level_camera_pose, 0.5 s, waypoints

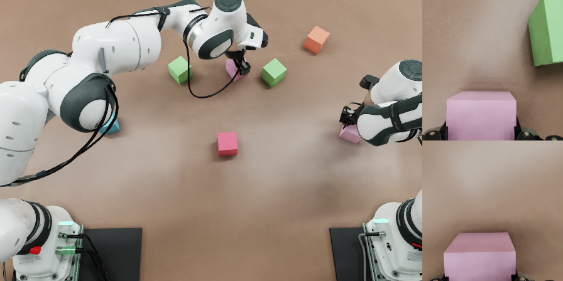R 460 994 407, 1 100 -1, 90 -1 -43, 55. L 84 993 653, 15 98 9, 52 0 -85, 59. Camera 1029, -1 94 35, 100 1 0
R615749352501600499590499457055 L521748413515598509552500415059

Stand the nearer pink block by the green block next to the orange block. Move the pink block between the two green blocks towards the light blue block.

R615748352500600500590500457014 L521748413514599509552500414019
